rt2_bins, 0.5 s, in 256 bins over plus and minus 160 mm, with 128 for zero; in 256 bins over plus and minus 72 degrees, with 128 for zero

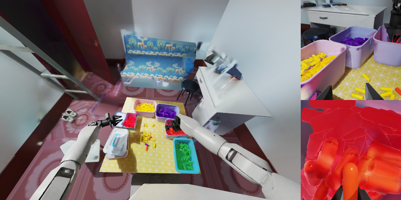R 524 -175 94, 0 1 -100, 97 26 0, 14. L 555 318 255, 37 -92 -9, -93 -37 -1, 34. Base. Camera 159 61 1003, 63 0 -78, 0 -100 0

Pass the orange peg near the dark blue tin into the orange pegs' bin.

0 130 129 128 128 128 128 216 127 127 128 128 128 128 156 128 128 128
